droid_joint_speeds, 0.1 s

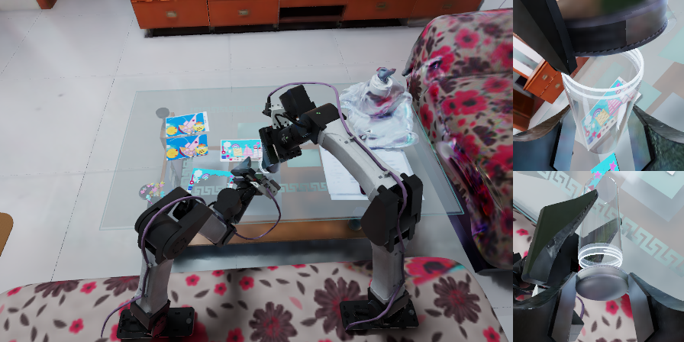R joints 27 116 115 -58 -20 6, 388 -29 183, 27 53 -81, 50 -79 -35, 53. L joints -39 119 43 83 -9 48, 423 22 115, 86 -50 11, -28 -64 -72, 51. Camera -110 26 879, 56 -1 -83, -3 -100 -1

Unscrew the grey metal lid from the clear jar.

[0.03, 0.09, 0.04, 0.05, 0.01, 0.02, 0.51, 0.00, 0.00, 0.00, 0.00, 0.00, 0.00, 0.54]
